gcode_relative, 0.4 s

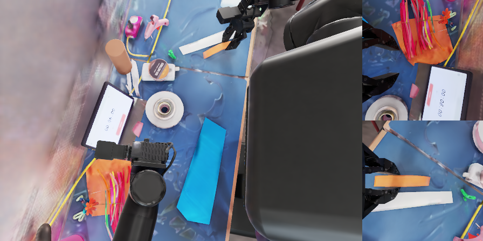R 108 -555 33, 22 14 -96, 53 -85 0, 30. L 331 -3 116, 20 1 -98, 10 -100 1, 59. Camera 187 43 925, 5 -25 -97, -98 -20 0

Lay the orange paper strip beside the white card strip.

T1 G91 G1 X-2.4 Y-2.1 Z-9.2 A-0.4 B0.4 C0.0 S25.9
T2 G91 G1 X-1.3 Y0.3 Z-0.5 A-0.2 B0.2 C0.2 S59.7
